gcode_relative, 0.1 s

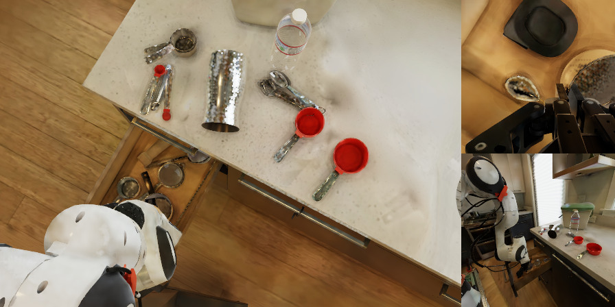R 370 12 -257, 0 -1 -100, 93 38 0, 5. Camera 384 -175 884, 19 4 -98, 23 -97 1

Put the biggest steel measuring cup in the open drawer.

G91 G1 X-0.4 Y0.2 Z0.1 A0.0 B0.0 C0.0 S0.0
